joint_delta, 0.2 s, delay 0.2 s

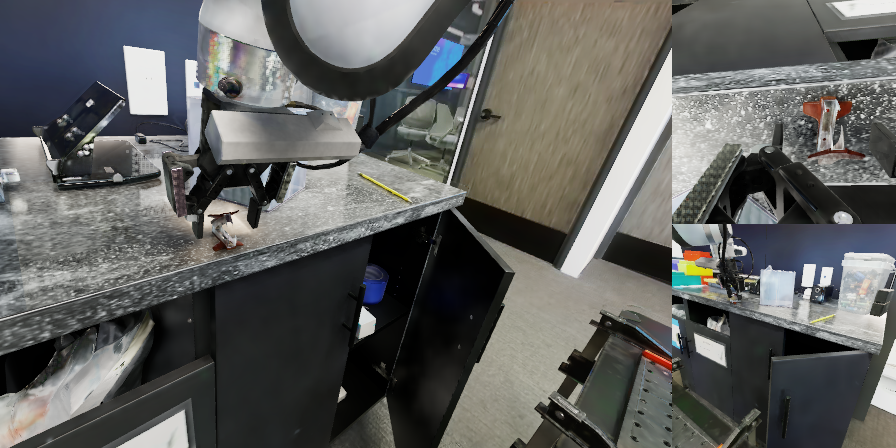R joints 18 48 13 -81 -25 140 44, 697 356 26, 25 -1 -97, 1 100 0, 66. Camera 337 503 218, 67 -62 -42, -62 -77 14

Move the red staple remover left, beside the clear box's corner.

R496494503493501506495501
